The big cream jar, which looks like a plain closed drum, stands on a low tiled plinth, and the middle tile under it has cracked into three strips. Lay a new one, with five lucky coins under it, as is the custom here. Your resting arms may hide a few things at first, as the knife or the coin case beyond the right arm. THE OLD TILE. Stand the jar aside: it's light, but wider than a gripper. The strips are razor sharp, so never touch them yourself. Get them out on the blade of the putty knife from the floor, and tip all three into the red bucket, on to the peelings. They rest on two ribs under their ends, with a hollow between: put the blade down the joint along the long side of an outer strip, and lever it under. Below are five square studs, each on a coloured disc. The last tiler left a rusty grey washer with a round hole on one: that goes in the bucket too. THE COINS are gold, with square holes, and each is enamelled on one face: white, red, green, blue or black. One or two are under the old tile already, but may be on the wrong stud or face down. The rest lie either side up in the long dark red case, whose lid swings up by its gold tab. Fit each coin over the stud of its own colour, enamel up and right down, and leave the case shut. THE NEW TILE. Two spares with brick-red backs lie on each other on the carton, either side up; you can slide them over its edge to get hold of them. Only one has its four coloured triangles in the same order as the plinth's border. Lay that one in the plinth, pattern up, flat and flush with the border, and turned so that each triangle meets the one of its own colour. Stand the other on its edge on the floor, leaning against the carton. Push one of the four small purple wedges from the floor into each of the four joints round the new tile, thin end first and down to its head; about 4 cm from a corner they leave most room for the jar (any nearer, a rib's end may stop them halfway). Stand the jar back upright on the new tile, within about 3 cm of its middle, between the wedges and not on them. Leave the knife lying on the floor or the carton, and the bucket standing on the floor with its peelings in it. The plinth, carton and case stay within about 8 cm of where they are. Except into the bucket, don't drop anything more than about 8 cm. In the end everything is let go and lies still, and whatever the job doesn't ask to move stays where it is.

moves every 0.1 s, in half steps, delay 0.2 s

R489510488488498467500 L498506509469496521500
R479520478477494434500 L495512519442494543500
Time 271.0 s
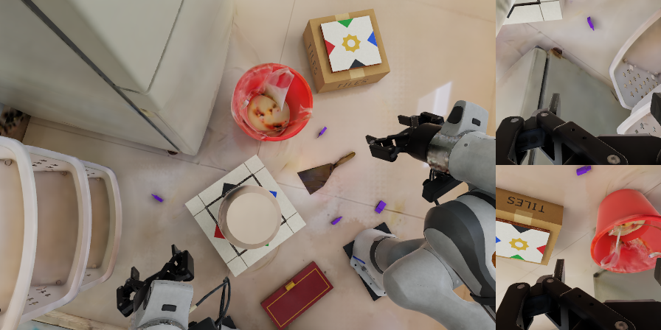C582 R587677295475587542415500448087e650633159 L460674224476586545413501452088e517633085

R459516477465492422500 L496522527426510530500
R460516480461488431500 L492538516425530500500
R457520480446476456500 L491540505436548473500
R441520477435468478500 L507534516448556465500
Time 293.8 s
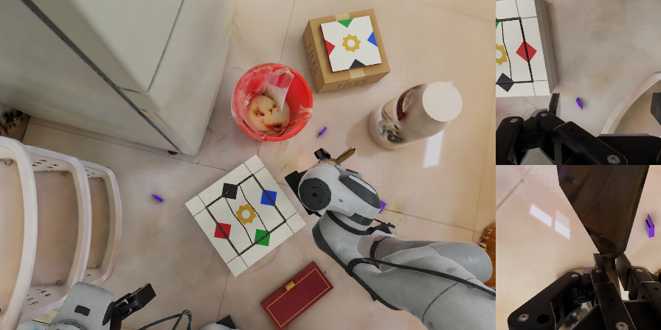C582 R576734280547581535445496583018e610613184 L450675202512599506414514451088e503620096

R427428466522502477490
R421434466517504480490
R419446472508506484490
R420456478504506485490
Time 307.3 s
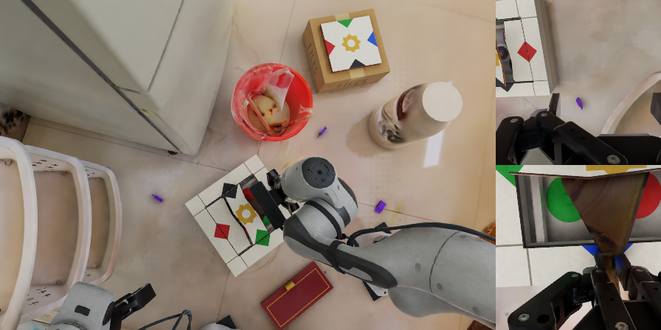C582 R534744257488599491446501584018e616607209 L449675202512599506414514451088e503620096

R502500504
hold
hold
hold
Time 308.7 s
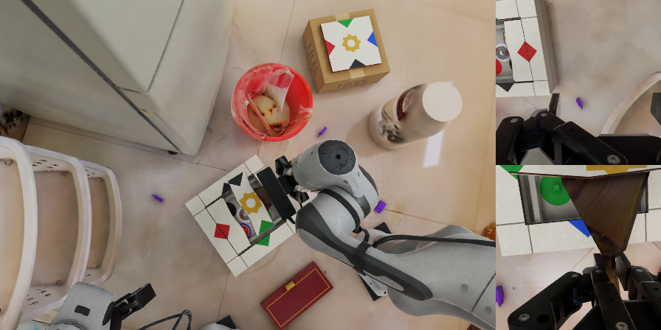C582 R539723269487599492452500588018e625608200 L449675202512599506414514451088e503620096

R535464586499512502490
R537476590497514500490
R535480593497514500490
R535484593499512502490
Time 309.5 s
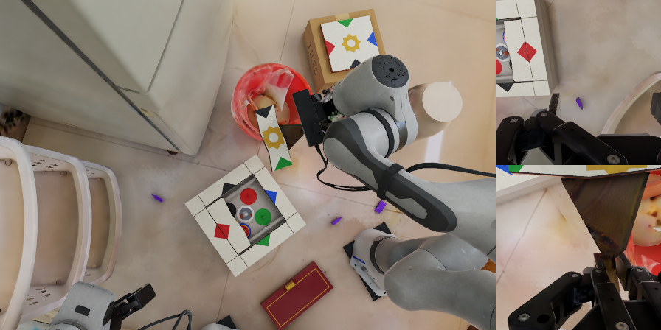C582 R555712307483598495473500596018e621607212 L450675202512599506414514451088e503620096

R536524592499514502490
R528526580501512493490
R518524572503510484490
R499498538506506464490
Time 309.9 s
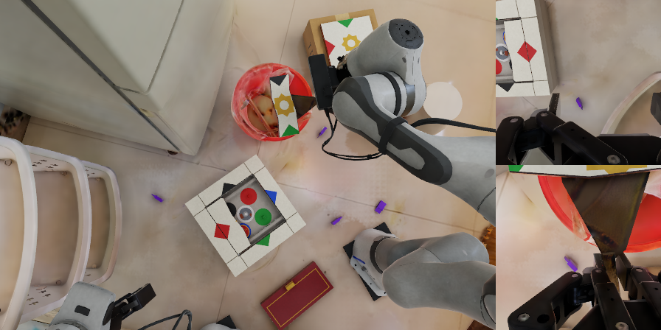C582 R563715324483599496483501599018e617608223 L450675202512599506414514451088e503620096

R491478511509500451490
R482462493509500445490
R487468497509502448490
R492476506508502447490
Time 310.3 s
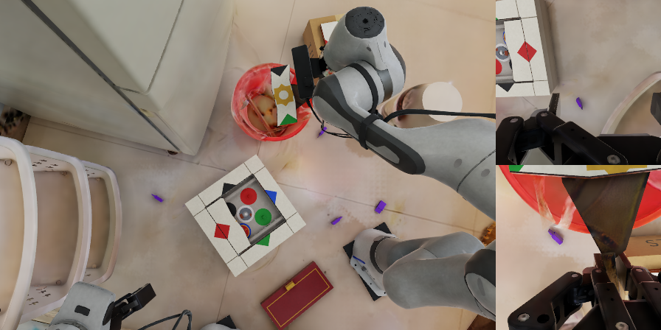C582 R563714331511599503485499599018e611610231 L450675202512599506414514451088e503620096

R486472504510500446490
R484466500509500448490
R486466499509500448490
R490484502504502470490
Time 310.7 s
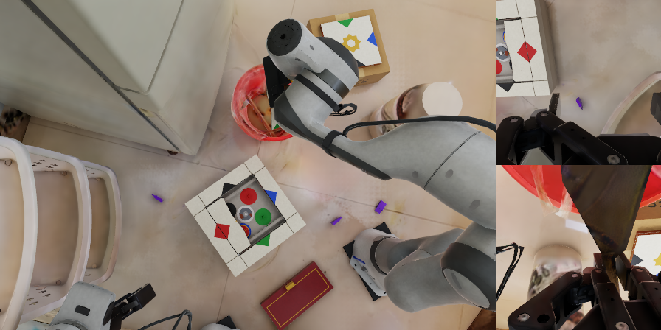C582 R561708331548587510485497599018e603613237 L450675202512599506414514451088e503620096

R493498505499502492490
R516468490493498528490
R523436472488494549490
R501440420490486541490
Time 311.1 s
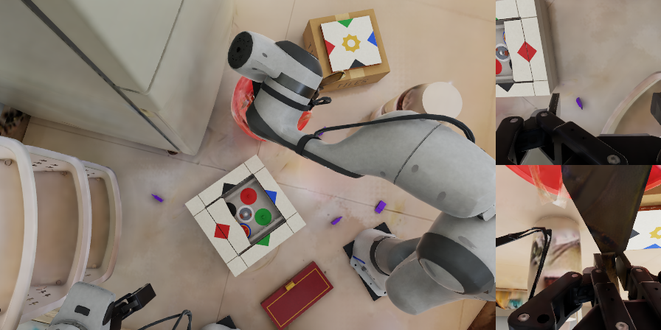C582 R559704331561578511485497599018e598616239 L450675202512599506414514451088e503620096

R470478385492480516490
R436528370496478505490
R449530380496480507490
R465534385495482509490
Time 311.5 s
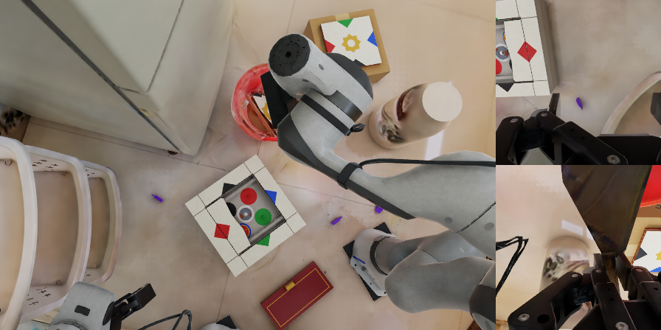C582 R556695313541590512475499597018e611609222 L450675202512599506414514451088e503620096

R457544382495480509490
R455556385496482507490
R458560390496482507490
R461570396496482507490
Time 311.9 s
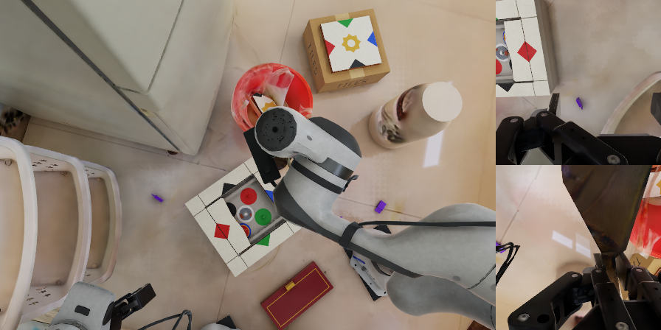C582 R547702288534593515461500592018e617607210 L450675202512599506414514451088e503620096

R462576401498484509490
R467586414498486506490
R470588423499488504490
R479580457499494502490
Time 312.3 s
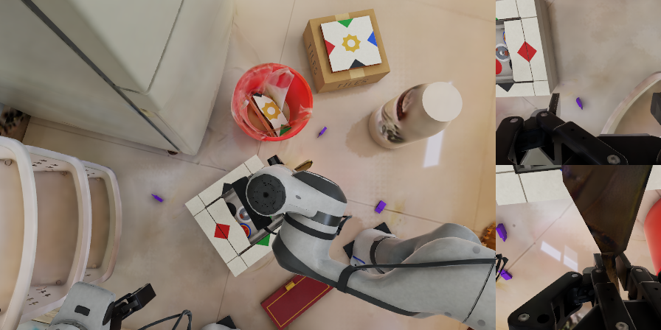C582 R538719264527595518448499585018e618607206 L450675202512599506414514451088e503620096

R486570483
R495536503
R497512500
R500494497
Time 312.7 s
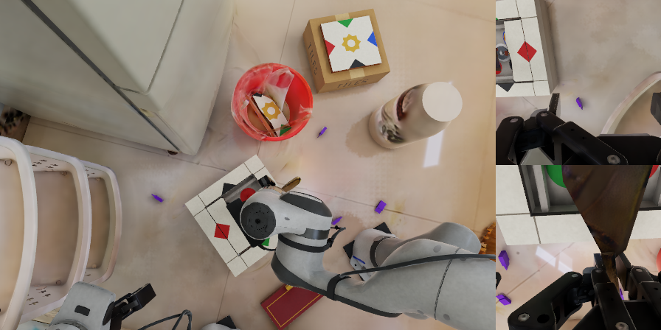C582 R535732258526595518445499584018e614608208 L450675202512599506414514451088e503620096

R501498496
hold
hold
hold
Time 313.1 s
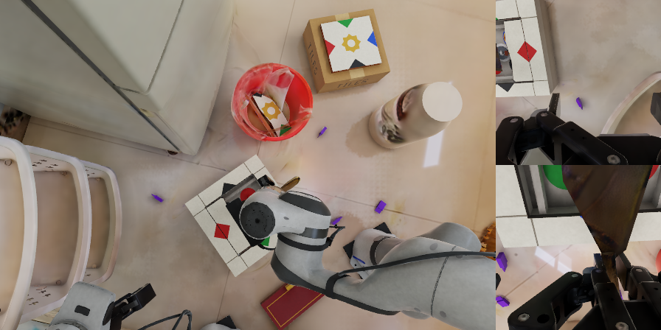C582 R535732259525595518445498584018e613608209 L450675202512599506414514451088e503620096

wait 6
R497508500499500502490
R497516500
R496522499497498503490
R498522499
R498520499
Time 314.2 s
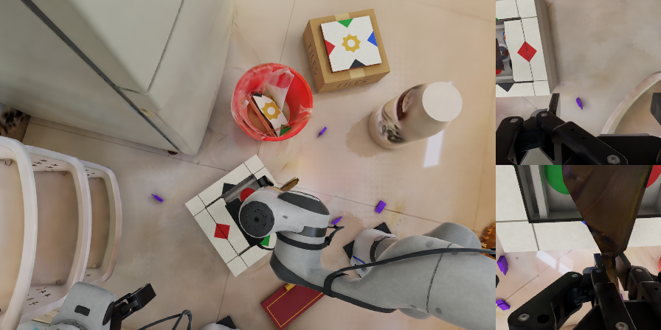C582 R534735258525595517445499584018e612608210 L450675202512599506414514451088e503620096

R497520500500500503490
R491522498498500506490
R491520495496498507490
R486520489494498511490
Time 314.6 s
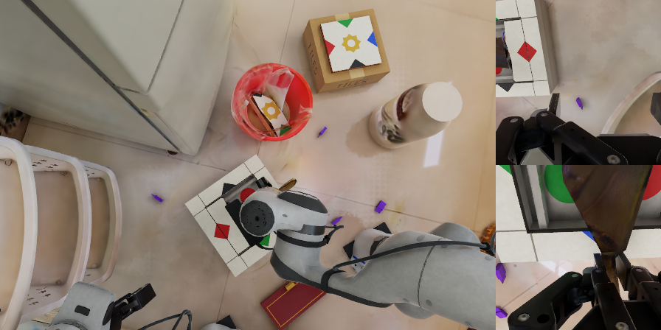C582 R534739257523596516445499583018e610608212 L450675202512599506414514451088e503620096

R480518486493500512490
R477516484491500511490
R476512482492500509490
R474508481495500509490
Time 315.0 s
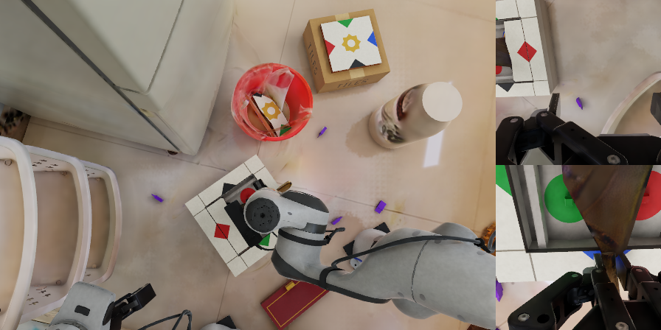C582 R530743255516598512444499583018e609608213 L450675202512599506414514451088e503620096

R474506481496500507490
R474508481495500506490
R474508481495500506490
R480506486494500511490
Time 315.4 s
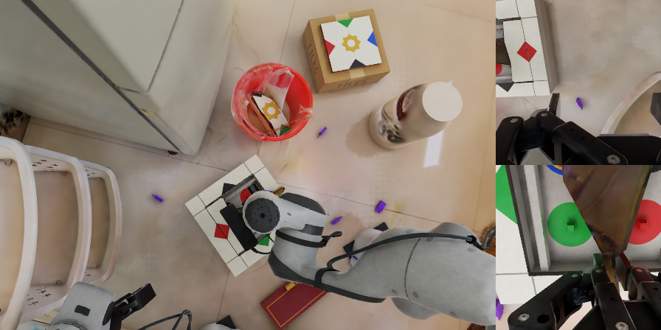C582 R525745251511599508444500583018e607608214 L450675202512599506414514451088e503620096

R485506490491500514490
R497504497488500518490
R502498501485500521490
R503490500485500524490
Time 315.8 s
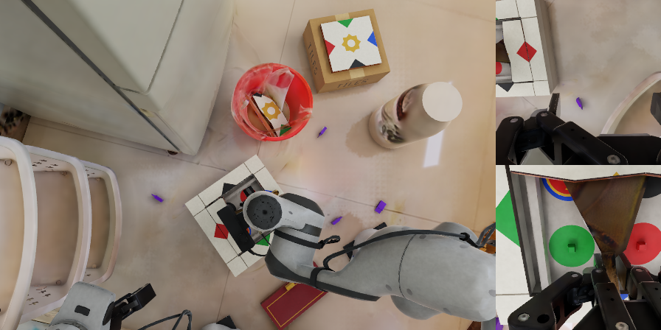C582 R521746249503600502444501583018e606609215 L450675202512599506414514451088e503620096

R504488498485500521490
R501492498491500514490
hold
hold
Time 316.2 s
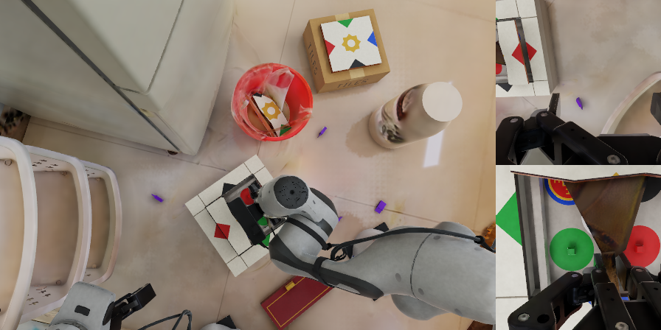C582 R521745249489599491444501583018e610608213 L450675202512599506414514451088e503620096

hold
hold
hold
hold
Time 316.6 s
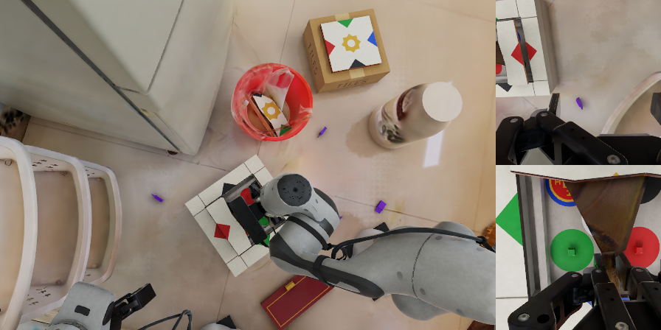C582 R521745249487599490444501583018e611608212 L450675202512599506414514451088e503620096

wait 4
R501482498
R501466498
R505440504
R505426507
R519426537498506499490
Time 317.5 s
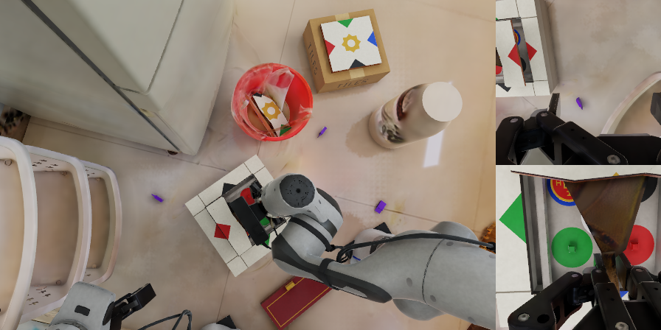C582 R522738249487599491444500583018e616608209 L450675202512599506414514451088e503620096

R534434559498510499490
R545448581499510502490
R542450578499510502490
R542458581499510502490
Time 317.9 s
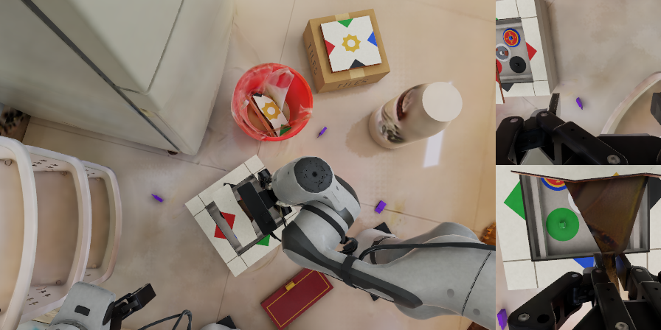C582 R528724260486599492450500587018e624608204 L450675202512599506414514451088e503620096

R544464585497510500490
R546474589497512500490
R546478589499512502490
R544484588499512502490
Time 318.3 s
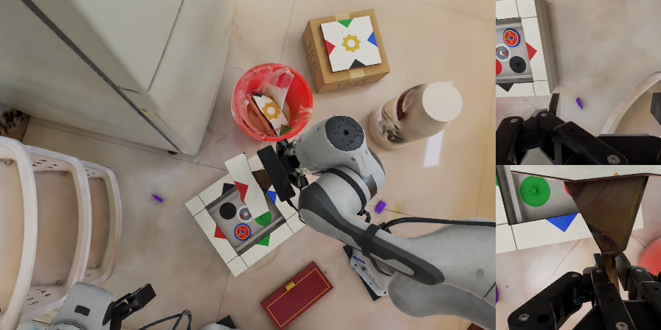C582 R538716279484598493459500591018e626608204 L450675202512599506414514451088e503620096

R546486589497512500490
R546490592497510500490
R545492594499510502490
R546500592499512502490
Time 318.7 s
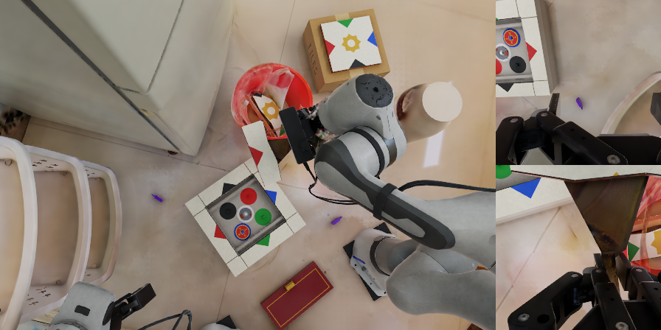C582 R546713295482598494467500594018e624607209 L450675202512599506414514451088e503620096

R544504591499512502490
R543516590497512503490
R543524590497512503490
R535526583499510494490
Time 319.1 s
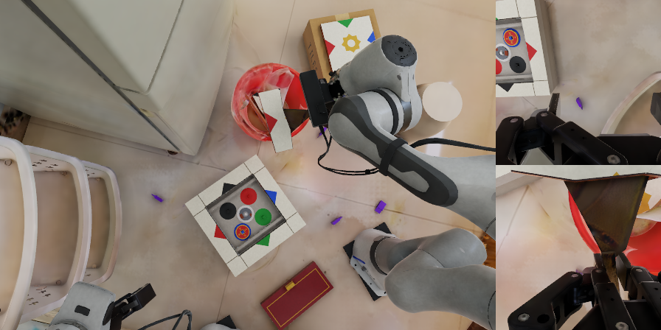C582 R557713315480598495477500597018e620607218 L450675202512599506414514451088e503620096

R529522575503508484490
R507496539505504465490
R494476511508502452490
R481462495510502444490
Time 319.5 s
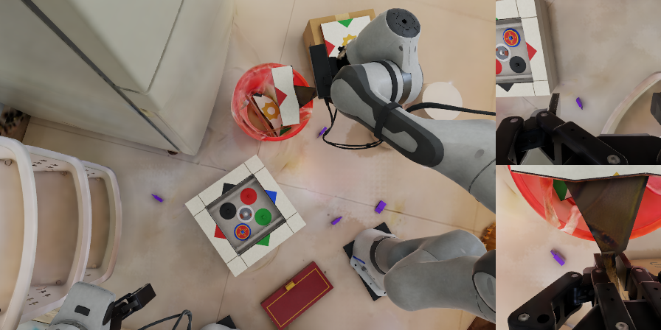C582 R565718332492600498484500599018e614609229 L450675202512599506414514451088e503620096

R487468500509500445490
R493474505508500447490
R489470504509502448490
R486466499510502446490
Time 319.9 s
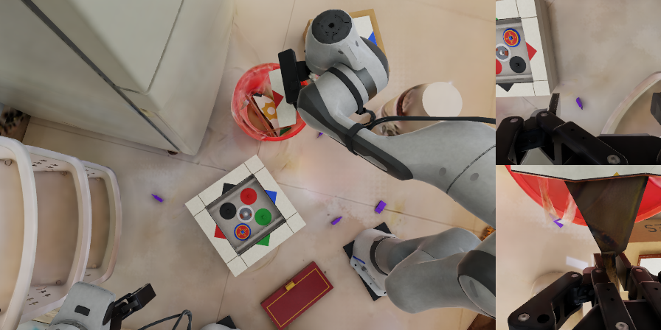C582 R562711331527596505484499599018e608611232 L450675202512599506414514451088e503620096

R486466501509500445490
R492482504504500470490
R496496505501502493490
R525472508494500526490
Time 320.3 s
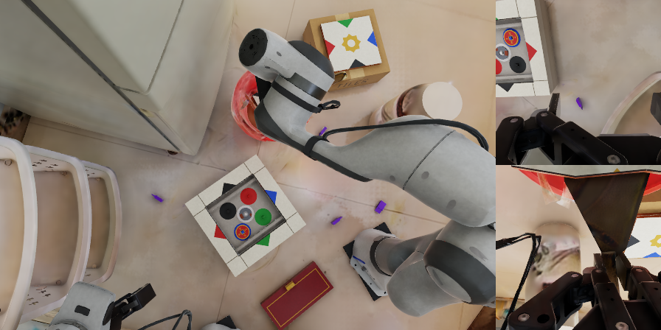C582 R560705330560579512483498599018e599615238 L450675202512599506414514451088e503620096

R536446506489498548490
R532458503492500535490
R511494496496500507490
R478528495
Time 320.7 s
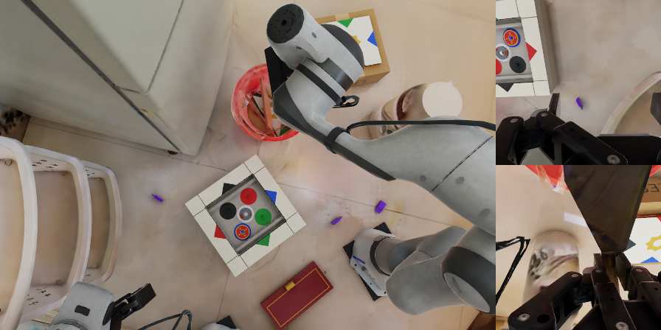C582 R565696332544589509484498599018e604612235 L450675202512599506414514451088e503620096

R492510504
R509490505
hold
R497506497
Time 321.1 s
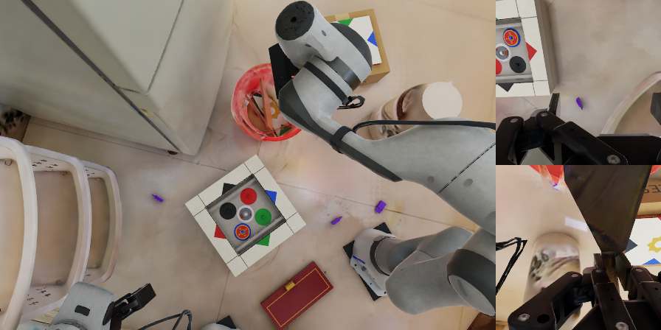C582 R564697332544589509484498599018e605612234 L450675202512599506414514451088e503620096

hold
hold
hold
hold
